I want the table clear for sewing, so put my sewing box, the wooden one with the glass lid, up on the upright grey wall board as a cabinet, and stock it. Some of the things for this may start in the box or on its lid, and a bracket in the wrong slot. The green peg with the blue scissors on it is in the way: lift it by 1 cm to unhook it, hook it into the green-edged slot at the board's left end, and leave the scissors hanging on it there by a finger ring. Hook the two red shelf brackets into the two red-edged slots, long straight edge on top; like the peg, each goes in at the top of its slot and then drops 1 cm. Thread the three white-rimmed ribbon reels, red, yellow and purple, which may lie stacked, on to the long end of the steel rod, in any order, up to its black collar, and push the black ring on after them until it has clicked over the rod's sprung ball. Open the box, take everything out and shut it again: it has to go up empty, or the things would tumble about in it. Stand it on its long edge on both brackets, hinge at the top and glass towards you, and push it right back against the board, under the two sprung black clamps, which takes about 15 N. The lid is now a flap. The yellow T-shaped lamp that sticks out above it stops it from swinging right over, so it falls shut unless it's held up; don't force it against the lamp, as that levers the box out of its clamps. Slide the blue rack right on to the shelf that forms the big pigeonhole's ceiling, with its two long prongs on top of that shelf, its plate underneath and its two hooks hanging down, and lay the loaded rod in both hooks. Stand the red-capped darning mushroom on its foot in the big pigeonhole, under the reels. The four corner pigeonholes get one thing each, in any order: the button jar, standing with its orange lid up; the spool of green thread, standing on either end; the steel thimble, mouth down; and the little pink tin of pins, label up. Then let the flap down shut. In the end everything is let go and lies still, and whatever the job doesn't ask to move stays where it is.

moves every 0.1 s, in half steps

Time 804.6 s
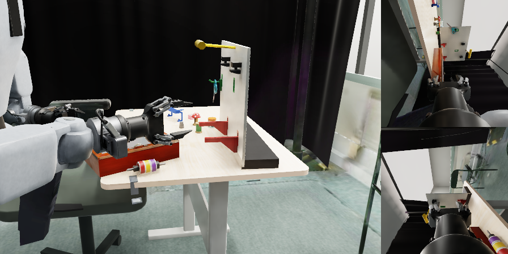C517 R500555449582500557500600500070e412547321 L411582514591500460500400500076e338491546

L487548454500498500510e442552456
L493550452500498500507e442556448
L498550460501498498510
L499550458501498498507
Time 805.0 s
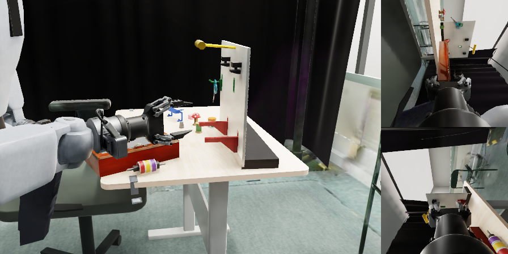C517 R500555449582500557500600500070e412547321 L409592504591500460500400500087e329501538

L501532475500498500505
L498512492e487512486
L500502504e492502493
L500500504
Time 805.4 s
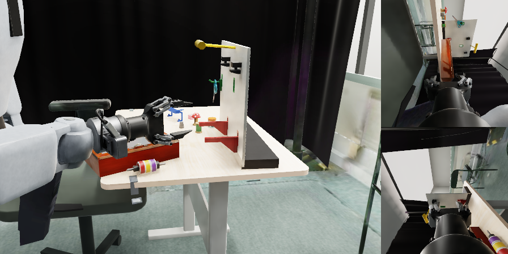C517 R500555449582500557500600500070e412547321 L409595501592500460500400500090e327505535

hold
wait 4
L517498494
L536498486
L548494481
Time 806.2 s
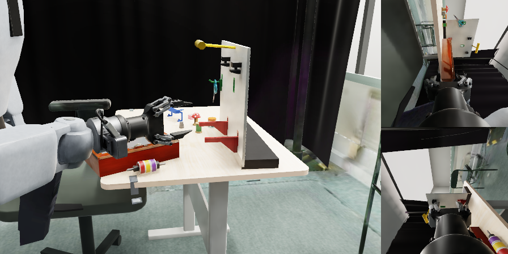C517 R500555449582500557500600500070e412547321 L412595500592501460501400500090e327505534

L548492484e496512491
L547492483e493512489
L544492484
L545494482
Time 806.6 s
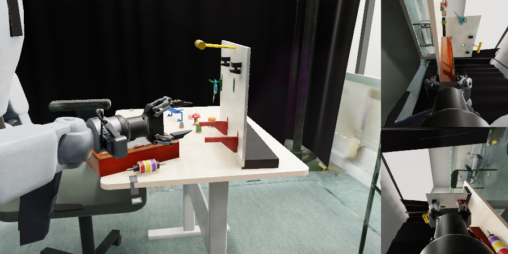C517 R500555449582500557500600500070e412547321 L421595496592501460501400500090e327507533

L548494481
L529494489499500497460
L510494494499500497460
L501498498498500499460
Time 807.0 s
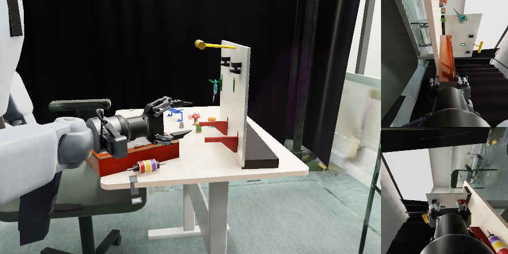C517 R500555449582500557500600500070e412547321 L426594495592500460500400500060e327509533

L501498498500500500460
L501498498500500500460
L500498500500500500460
L500498500500502500460
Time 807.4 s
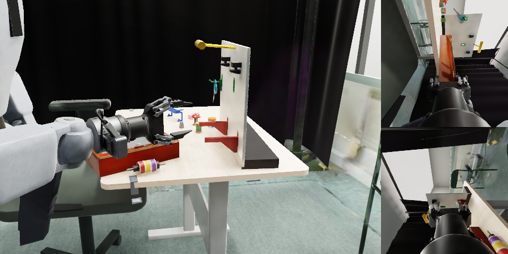C517 R500555449582500557500600500070e412547321 L426594495592500460500400500060e327509533

hold
Le494504494
Le495504493
hold
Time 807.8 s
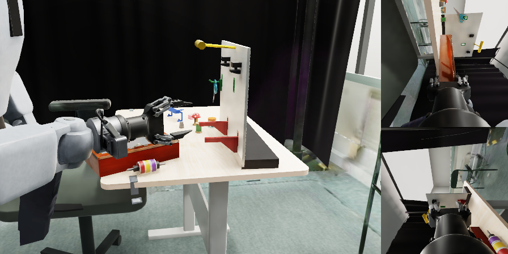C517 R500555449582500557500600500070e412547321 L426594494592501460500400500059e327508533

hold
L500480500
L500460500
L506448501502504497490
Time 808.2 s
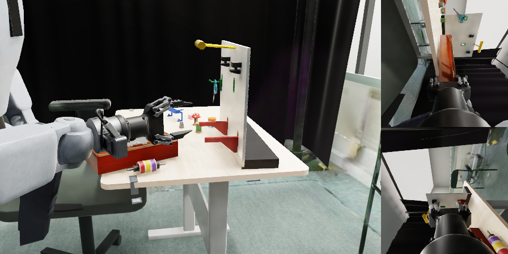C517 R500555449582500557500600500070e412547321 L425591495591502460502400499059e327504535

L512440502504506493490
L524440511516514488490
L530442517522524485490
L541442526529530482490e546454540
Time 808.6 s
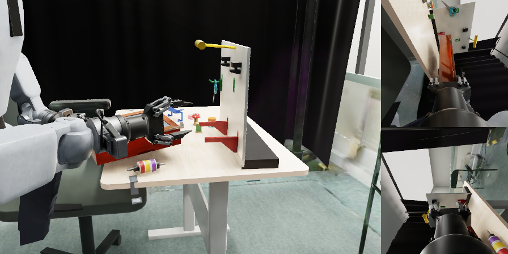C517 R500555449582500557500600500070e412547321 L428582497586503449495401487059e334494543

L546442529533532479490e550452538
L548444532535534479490
L548444532535534479490
L550448533535534479490
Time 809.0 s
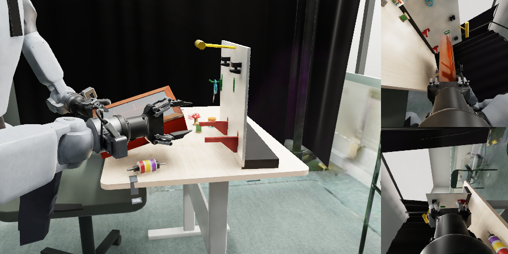C517 R500555449582500557500600500070e412547321 L437572504572508431478408466059e346484551

L549448531534534480490
L554450531534534480490
L553452528534536480490e506490501
L558450536534532478490
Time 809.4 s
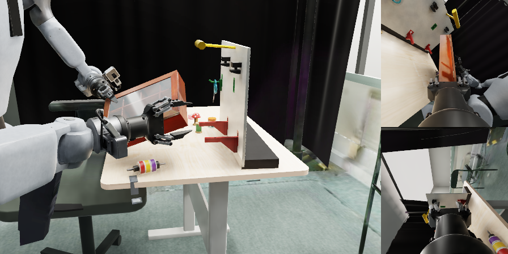C517 R500555449582500557500600500070e412547321 L445565509553520418457422454059e356476554

L567446540534530476490
L568446534534532478490
L569448533534532478490
L570452531534532478490
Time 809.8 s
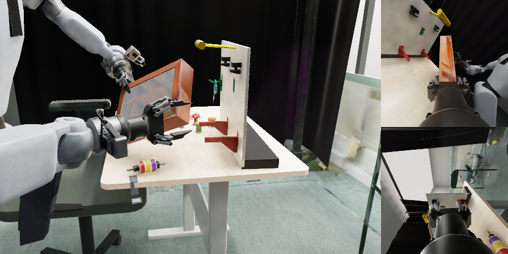C517 R500555449582500557500600500070e412547321 L456558515536535413436441450059e363474556

L568454530534532478490
L569456528535532479490
L570458526534532480490
L570458522533534479490
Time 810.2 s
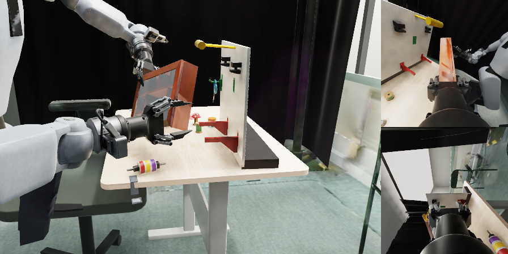C517 R500555449582500557500600500070e412547321 L467552520520553417419462456059e378467556

L571460520534534478490
L570464519535532479490
L569464516534530480490e573446482
L569464512533532479490e571442476
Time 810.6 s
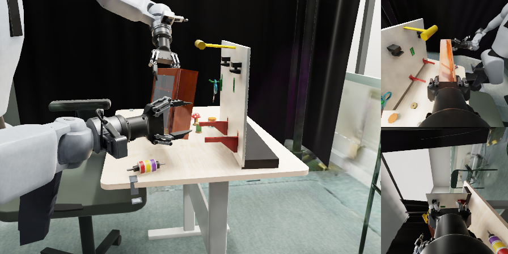C517 R500555449582500557500600500070e412547321 L479547524509570429406483471059e393458553

L568468514534532480490
L568472514534532480490
L570470510534532478490
L549474503520518486490
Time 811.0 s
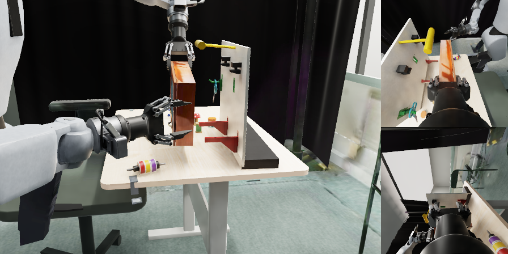C517 R500555449582500557500600500070e412547321 L490543526503584446400498492059e404450548

L524482498504504493490e509484492
L508492502
L510492503
L513490501
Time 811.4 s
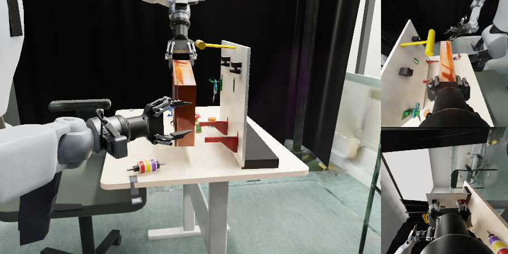C517 R500555449582500557500600500070e412547321 L491543526503584446400499493059e405448548

L512490500
L509492501
L505494499
L503498499
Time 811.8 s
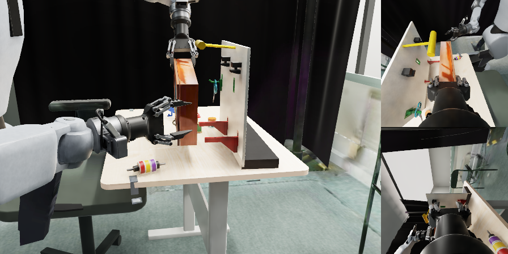C517 R500555449582500557500600500070e412547321 L492542526504584446400500492059e405448547

hold
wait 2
L502490488
L505480475
L507474467500498500490
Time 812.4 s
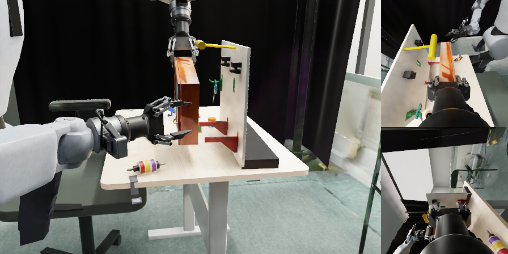C517 R500555449582500557500600500070e412547321 L493539523505584446400500491059e405447547

L507474467
L507474467e505472487
L509476468e509470484
L520484481502498501490
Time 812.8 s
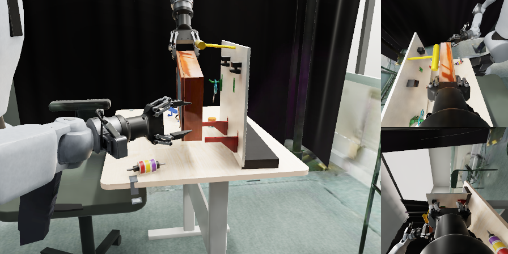C517 R500555449582500557500600500070e412547321 L495534517505584446400500491059e406443545

L529494494
L543500502502494501490
L548502504502494501490
L549504507502494501490
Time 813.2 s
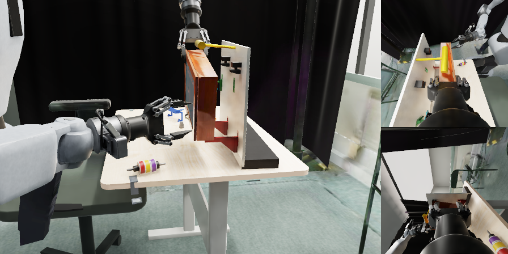C517 R500555449582500557500600500070e412547321 L503533516507584447401500487059e413442542

L546506508
L540508507500496500490
L534508505e536500477
L519506504e523496483
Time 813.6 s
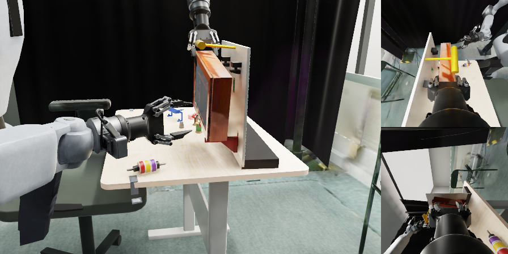C517 R500555449582500557500600500070e412547321 L511534516508584446401500485059e420443538

L505506507
L498506508
L497504505
L498504503
L498504503
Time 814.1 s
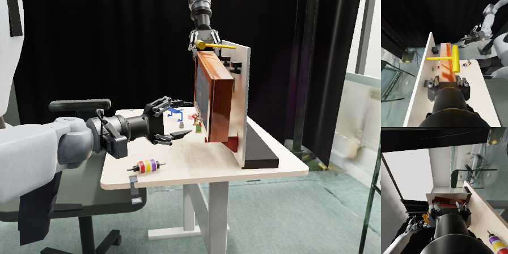C517 R500555449582500557500600500070e412547321 L511535517508584446401500485059e421443538

L498502503
hold
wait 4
L499506509
L497512517502498501490
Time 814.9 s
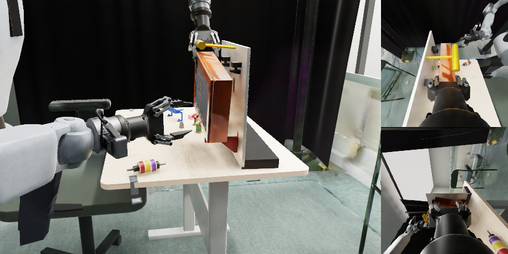C517 R500555449582500557500600500070e412547321 L511535518508584447401500485059e421444538

L497518521
L498520524
L497526530
L495526529
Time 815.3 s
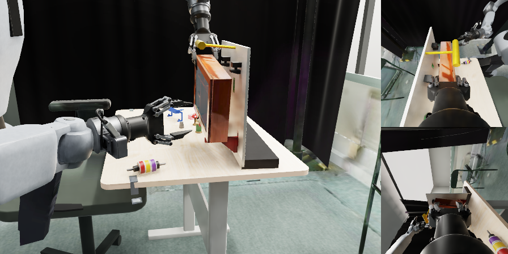C517 R500555449582500557500600500070e412547321 L511538521508584447401500485059e422446538

L498526527502500501490
L499524525e517508491
L501522522503502502490e520506489
L502520520505504503490
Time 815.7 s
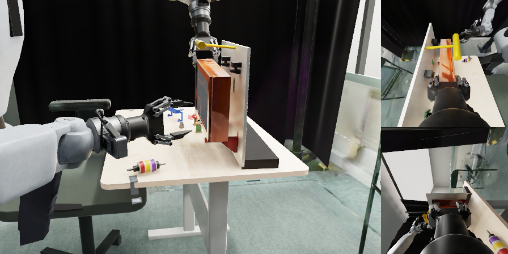C517 R500555449582500557500600500070e412547321 L511541525507584447401500487059e425448537

L502518517
L503518515502504501490
L504518514502506501490
L506516513503506502490
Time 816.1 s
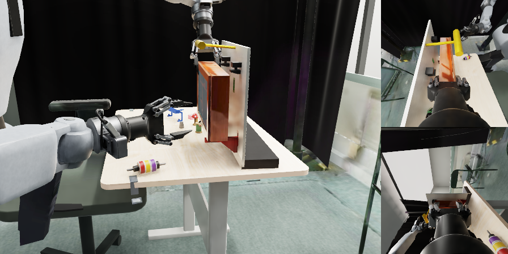C517 R500555449582500557500600500070e412547321 L513543527506585447400501491059e428451536

L502512508
L500510504
L496508502
L497508501
L497508501
L497508501
L497506501
L497506501
L498506499
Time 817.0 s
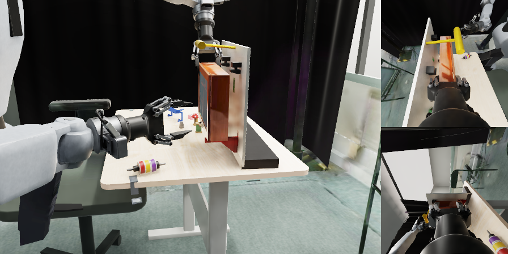C517 R500555449582500557500600500070e412547321 L513544528505585448400500491059e429452535

L498504499
hold
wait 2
R504500516 L498502499
R508500534 L498504499
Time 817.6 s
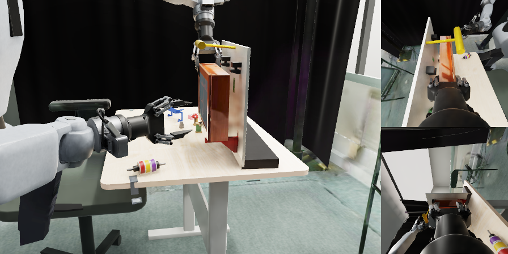C517 R501555451582500557500600501070e412548323 L513544528505585448400500491059e430452535

R510500543e483532550 L498504499500500500514
R511502541e470534552 L500502500500500500511
R512506535 L500492521509500501509
R513504537 L500480544516500500500
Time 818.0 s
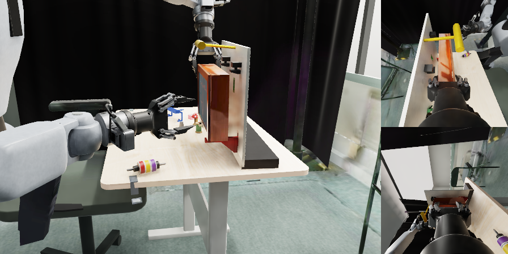C517 R503555460582500557500600501070e409553332 L512545531503588452400499492069e430451534

R512502539e485524551 L504470553520500498500
R511502541e475526555 L503472555522500499500
R511506536 L504474553522500499500e503468483
R513506537 L503474550519498499500e504468481
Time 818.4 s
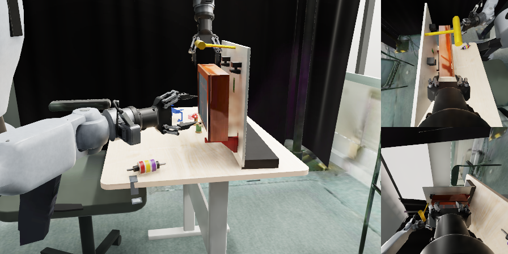C517 R504555468582500557500600501070e407557342 L511541541502594465400499493069e427445534

R512502539 L470482536500486488500
R511502541e495512550 L442490520481474477500
R510502543e492512551 L418502511475472472500
R512506539 L427506495476476466500
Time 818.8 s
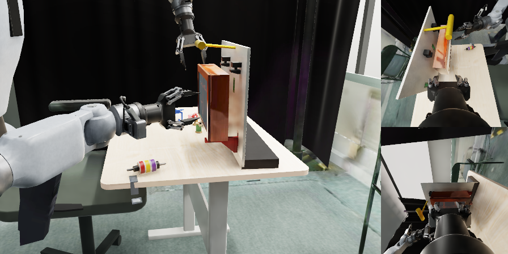C517 R506555477582499557500600501070e408559351 L501540546523588459404514476069e406441544

R509506521 L450508483486486455500
R505500507 L467516481497490450500
L483514469505496443500
L490516473509498443500
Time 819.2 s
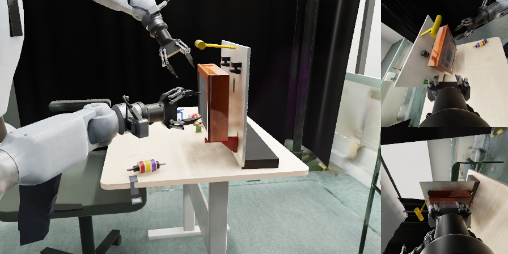C517 R507555479582500557500600501070e408560353 L495545546556575464417548471069e374450553

L497506468502502464500
L500508477508502461500
L506512490518500444500
L484538479520500440500
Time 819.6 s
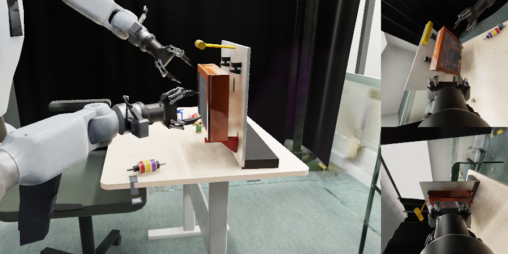C517 R507555479582500557500600501070e408560353 L496547544578555471439576478069e365454554

L483540477519500439500
L491536476520500437500
L491538479518500441500
L501534487516500447500
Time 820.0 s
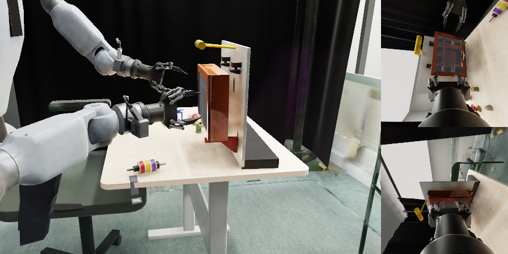C517 R507555479582500557500600501070e408560353 L495553539595520475478597493069e364470555

L509530496517498450500
L532518497511496465500
L549510496505496480500
L540488502502498488500
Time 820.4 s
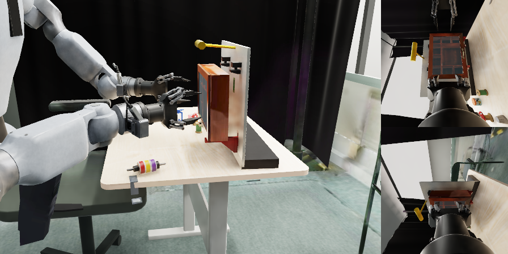C517 R507555479582500557500600501070e408560353 L500558536597502476498600500069e363491554

L519490506499498495500
L506494506
L505494503
L505494503
L505494503
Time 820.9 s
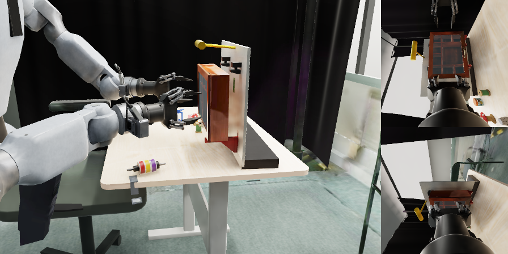C517 R507555479582500557500600501070e409560353 L501557537597501477499600500069e364493554

L503496502
hold
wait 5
R509502501 L509500501
R518502501 L521500500
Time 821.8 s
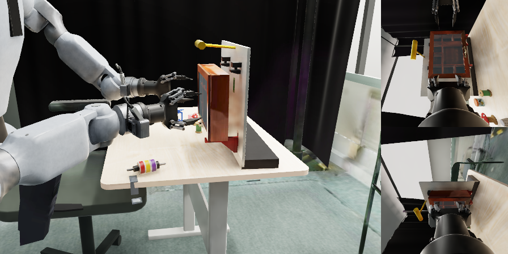C517 R508556479582500557500600500070e409560354 L502557537597500477500600499069e364494553

R525498501 L525500501
R528496500 L526498503
R527498502 L525500505
R527498502 L525500505
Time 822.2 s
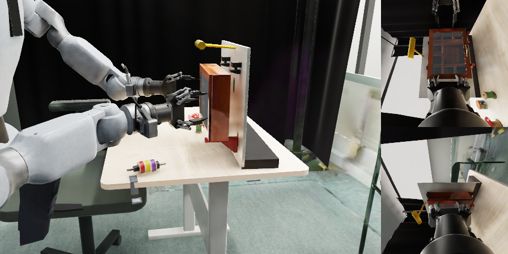C517 R512556480582500557500600500070e412559355 L507557538597500477500600499069e365498552

R528500500 L526500503
R531498499 L526500503
R528498500 L526500503
R528498500 L525500505
